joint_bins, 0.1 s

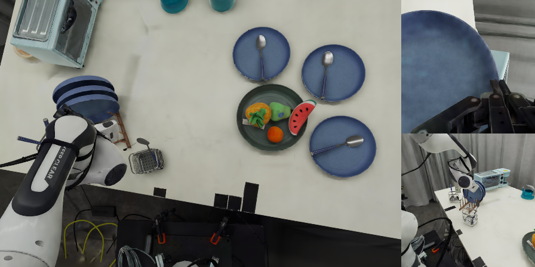R joints 44 13 -20 -125 138 143 -61, 610 345 228, 62 71 -33, 17 29 94, 4. Camera 421 -205 926, 13 15 -98, -2 -99 -15

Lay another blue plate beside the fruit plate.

128 119 130 128 120 136 136 0
